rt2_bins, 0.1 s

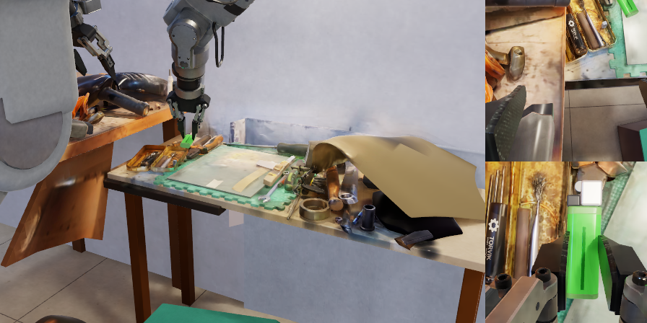R 557 92 72, 28 23 -93, 37 -92 -12, 22. L 380 179 240, 50 0 -86, 0 -100 0, 72. Camera -412 -573 474, 82 44 -37, 48 -88 0

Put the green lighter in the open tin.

0 131 137 124 127 128 124 227 129 128 128 128 128 128 71
